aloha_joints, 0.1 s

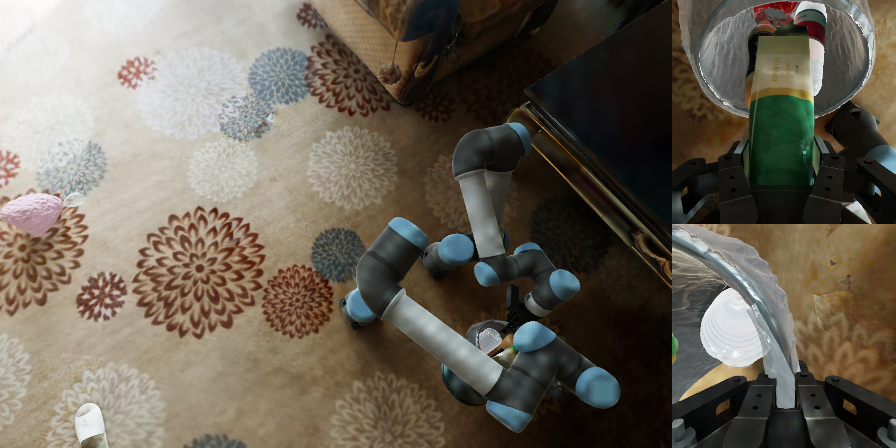R joints -17 -128 139 -125 -109 127, -311 -171 271, -26 42 -87, 47 -73 -49, 6. L joints -340 -94 82 -75 -76 -283, -343 -130 447, 13 -21 -97, 84 54 0, 48. Camera -12 331 1455, 26 -15 -96, -50 -87 0
[-5.934, -1.643, 1.432, -1.306, -1.320, -4.933, 0.57, -0.298, -2.230, 2.426, -2.176, -1.898, 2.215, 0.08]

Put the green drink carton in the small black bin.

[-5.971, -1.667, 1.613, -1.465, -1.387, -4.967, 0.10, -0.298, -2.230, 2.426, -2.176, -1.898, 2.215, 0.00]
